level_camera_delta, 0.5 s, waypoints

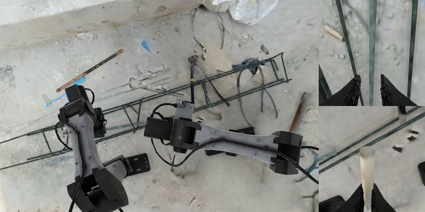R 59 888 -2, 1 100 8, 97 1 -22, 9. L -221 949 0, 3 98 -19, -17 19 97, 27. Camera 1004, 0 100 9, 100 0 0

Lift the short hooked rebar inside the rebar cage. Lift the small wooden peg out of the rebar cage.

R513521428496471498491 L503524495500499500501
